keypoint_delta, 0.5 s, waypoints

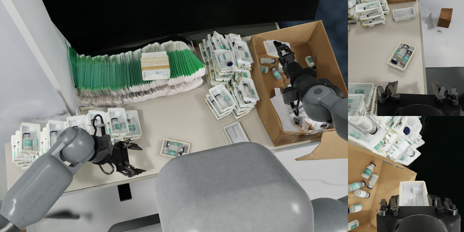R 343 1148 720, -19 48 86, -40 -83 38, 60. L -103 1264 375, 59 80 12, 20 0 -98, 74. Camera 1350, 0 92 39, 100 0 0

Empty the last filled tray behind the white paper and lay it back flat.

R474455478467500493505501500 L460491470507499511486500515
